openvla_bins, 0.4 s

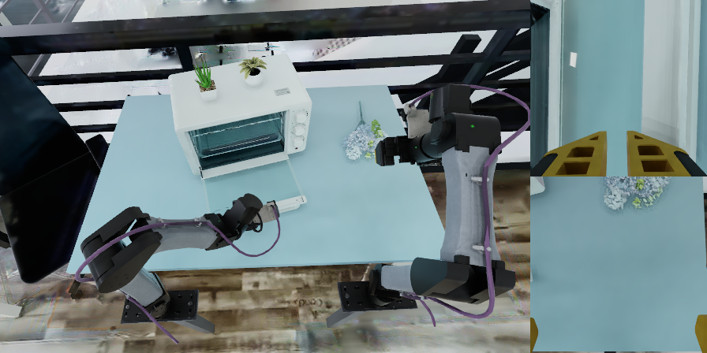R 343 -53 712, 0 8 100, 100 -5 0, 93. L -37 90 919, 27 -28 92, 23 95 22, 9. Camera 893, -2 -54 -84

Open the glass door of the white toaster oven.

128 128 128 128 128 128 255 126 95 107 161 117 130 43
